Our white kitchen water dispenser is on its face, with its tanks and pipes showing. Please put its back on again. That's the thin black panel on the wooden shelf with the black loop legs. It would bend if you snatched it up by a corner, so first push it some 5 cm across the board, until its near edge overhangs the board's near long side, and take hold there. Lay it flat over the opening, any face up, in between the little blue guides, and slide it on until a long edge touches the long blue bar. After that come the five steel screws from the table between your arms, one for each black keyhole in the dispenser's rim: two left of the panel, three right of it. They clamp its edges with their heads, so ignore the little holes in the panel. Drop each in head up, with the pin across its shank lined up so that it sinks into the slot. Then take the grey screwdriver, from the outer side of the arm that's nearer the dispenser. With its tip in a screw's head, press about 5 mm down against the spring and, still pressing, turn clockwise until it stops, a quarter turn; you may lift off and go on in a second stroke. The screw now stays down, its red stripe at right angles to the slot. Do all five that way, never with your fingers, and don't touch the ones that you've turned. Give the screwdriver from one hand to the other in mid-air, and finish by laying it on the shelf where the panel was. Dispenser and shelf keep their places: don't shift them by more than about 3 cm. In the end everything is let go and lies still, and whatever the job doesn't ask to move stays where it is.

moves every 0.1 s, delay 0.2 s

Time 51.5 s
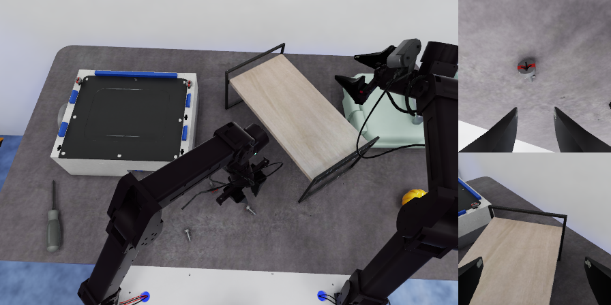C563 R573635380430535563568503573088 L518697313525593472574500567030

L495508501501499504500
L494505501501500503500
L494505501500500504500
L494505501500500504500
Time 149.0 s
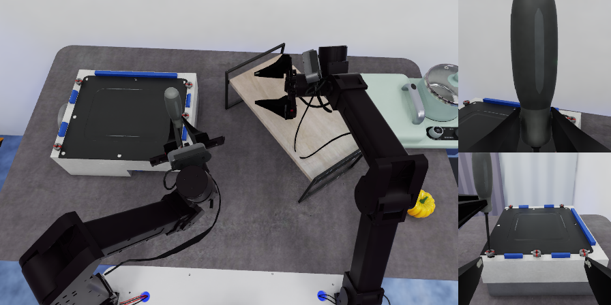C563 R518644371401512503503503600088 L471644348461492592592505539025

L496489498503498496490
L497489498503499496490
L497489498503499496490
L497489498503499496490
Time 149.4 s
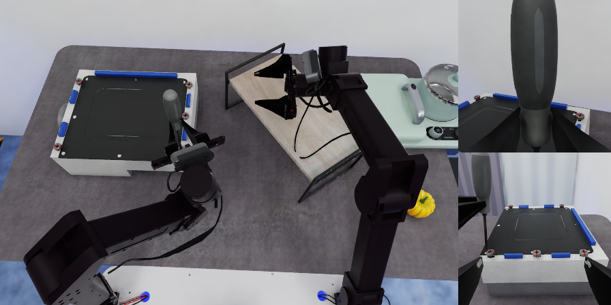C563 R518644371401512503503503600088 L470644347459492591591506542025

L497491499503499496490
L498494499502499497490
L499497500
hold
hold
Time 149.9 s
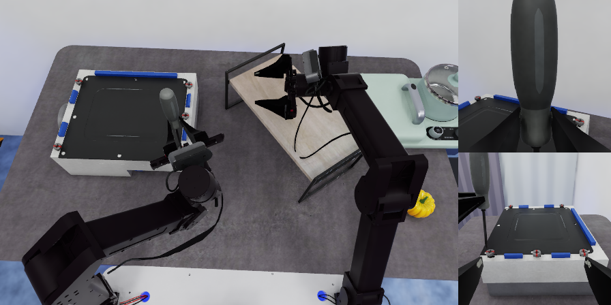C563 R518644371401512503503503600088 L470642347457492590590501543025

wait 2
L499501501
L499503502
L498507503
L499510503
L500513502
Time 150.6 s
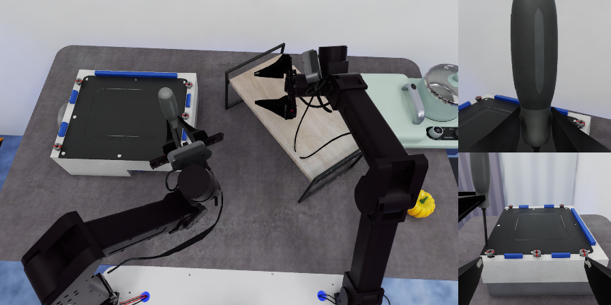C563 R518644371401512503503503600088 L469642347457492590590501544025

L501513502
L501509501
L501508501
L501508501
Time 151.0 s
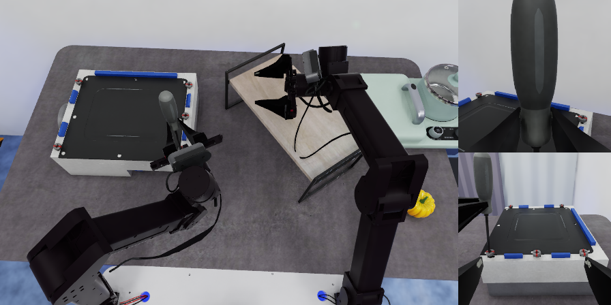C563 R518644371401512503503503600088 L469646348457492590590502544025

L501509501
L502508498
L502507496
L504507495
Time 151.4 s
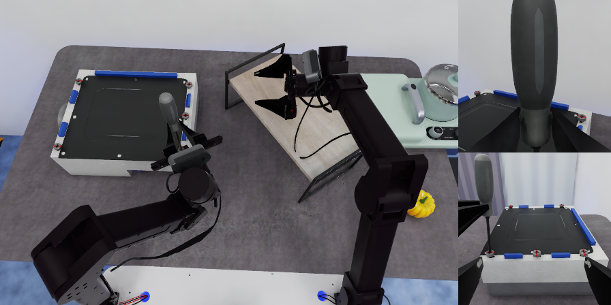C563 R518644371401512503503503600088 L469647348457491590590500543025

L504507494
L503506495498500502490
L503507497498500502490
L502507498498500503490
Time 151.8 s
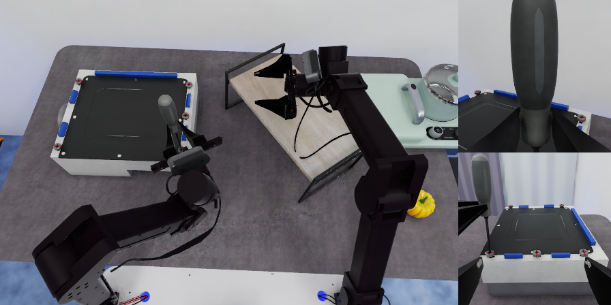C563 R518644371401512503503503600088 L469647347457491590590498544025

L502507498498500502490
L502507498498500502490
L502507498498500502490
L502506498498500502490
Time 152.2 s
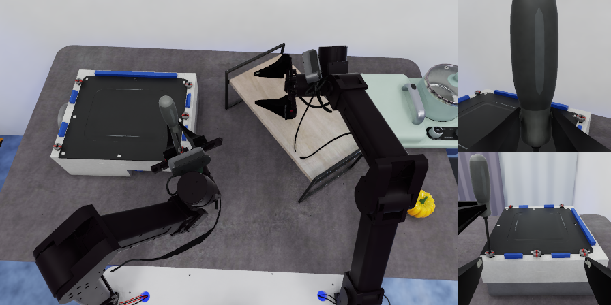C563 R518644371401512503503503600088 L469647346457490590590499543025

L501505499
L500504500
L500503500
L499502500
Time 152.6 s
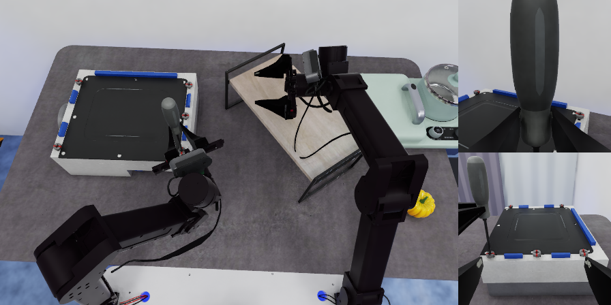C563 R518644371401512503503503600088 L470648346458491590590500543025

L499502500
L500502500499508501490
L500502501499517501490
L501503501499522500490
L501503502499522500490
L501503503499523500490
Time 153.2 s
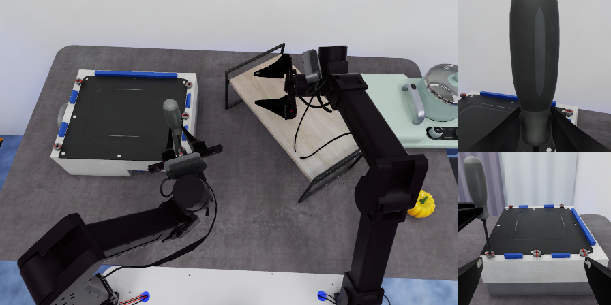C563 R518644371401512503503503600088 L470648345474491596597500526025

L502503503499524501490
L502504503499524501490
L502504502499524501490
L503504502499524501490
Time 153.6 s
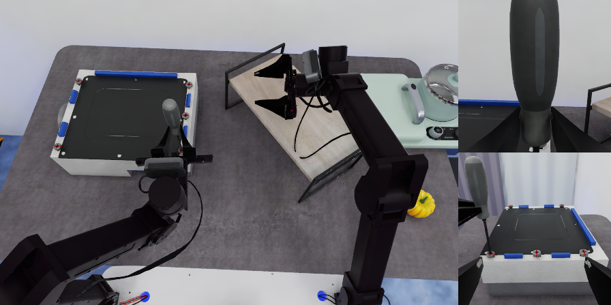C563 R518644371401512503503503600088 L471648346503490600600500497025

L503505501499524501490
L503505501498524501490
L503505500498524501490
L503506499498524502490
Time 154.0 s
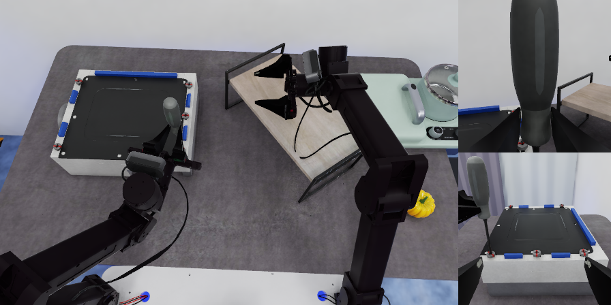C563 R518644371401512503503503600088 L471648346531490594595499468025

L503505498499525502490
L503506498498525501490
L503505498498525501490
L502505498498524501490
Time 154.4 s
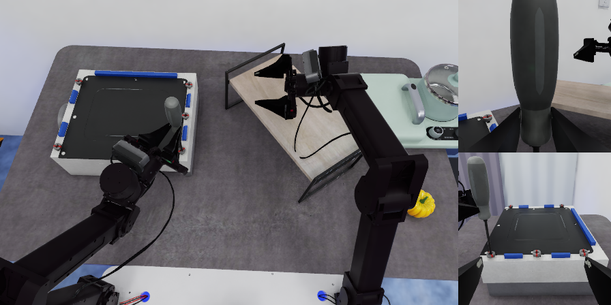C563 R518644371401512503503503600088 L472648347558490581581500442025

L502506498498524501490
L501506497498524501490
L501506497498524501490
L500505497498524501490
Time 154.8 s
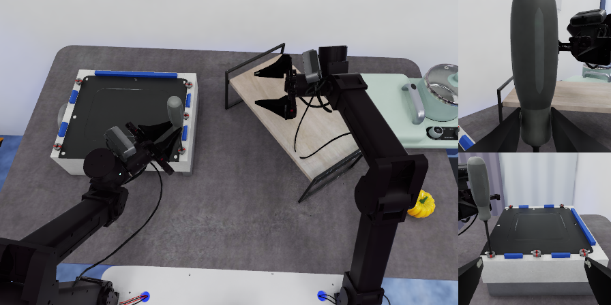C563 R518644371401512503503503600088 L473648347579490560560500420025

L500505497498524501490
L499505497498524501490
L499504497498524501490
L498504497499515501490
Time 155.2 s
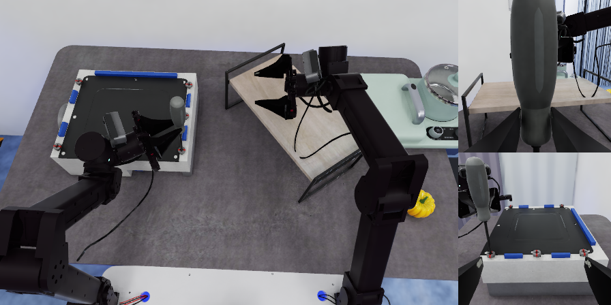C563 R518644371401512503503503600088 L474648346594490533533499406025

L497504497499506502490
L497503498
L497504498
L500500500500500500490
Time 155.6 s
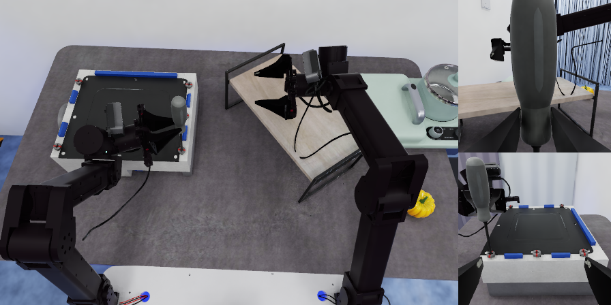C563 R518644371401512503503503600088 L474648347597490523523498403025

hold
hold
hold
hold
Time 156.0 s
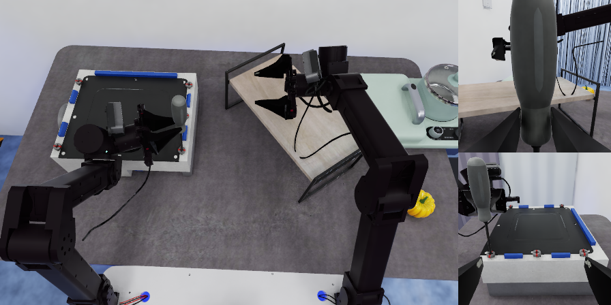C563 R518644371401512503503503600088 L474648347597490524524497403025

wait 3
R498498496498500499470 L499499500
R496496492496500498470 L499498500
R490489481492502497482 L499494500
R486484472489503496500 L499490500
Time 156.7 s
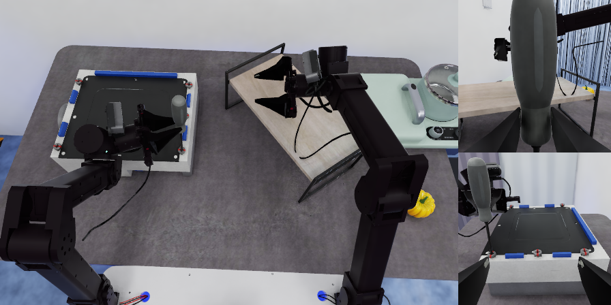C563 R518644370401512502503506600061 L474648347597490523523497403025

R482477464486503495500 L500485499
R481477461483504494500 L500481499
R480479458481506493500 L504474498500497497490
R480479458481506494500 L509469497498495493490
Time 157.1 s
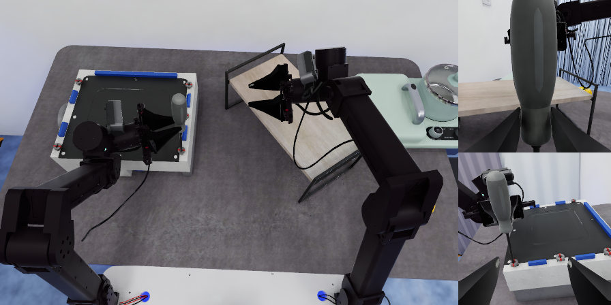C563 R512636357402519503507520598059 L474646346597492522522494403025

R483481463483506495500 L519468494493490486490
R485484468484506495500 L526470491488487480490
R490490478488506496500 L533476488484484474490
R493493485492504497500 L535480487482482471490
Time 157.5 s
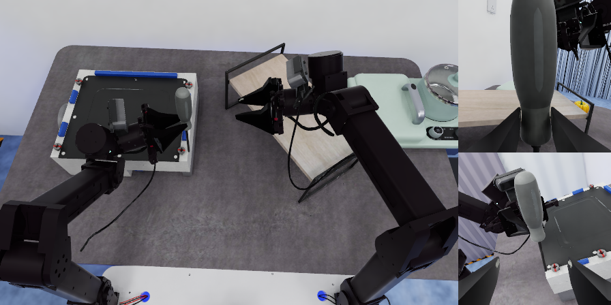C563 R505628342404527504514539591059 L482639343594483531527480406025

R497497494496503498500 L534487487480481470490
R499500498 L531490488480481469490
L524491490482483472490
L519492491485485474490
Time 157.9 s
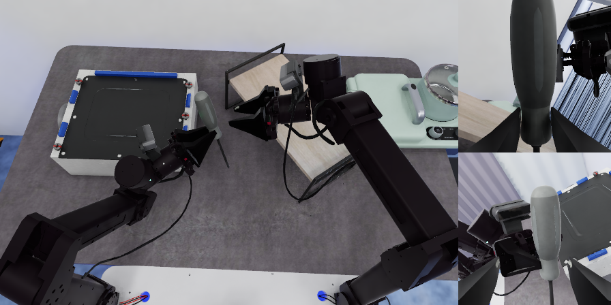C563 R503626338405530505519545587059 L498640337577469555533445423025

L510491495490489480490
L504490497494492485490
L498485499499495490490
L496484499502497493490
